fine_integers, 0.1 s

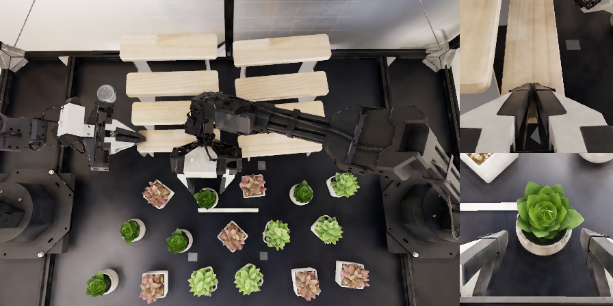R 52 50 50, -71 0 -70, 1 100 -1, 58. L 168 205 65, 2 -92 -39, -100 -2 0, 0. Camera -4 -4 713, 21 0 -98, 0 -100 0
5203,5012,5050,-117,-23512,25,5820,16794,20535,6545,15095,-14848,10071,0

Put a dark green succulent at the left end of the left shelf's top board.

3900,5019,2825,-78,-23488,99,5820,16589,20740,5870,15361,-14860,9835,0
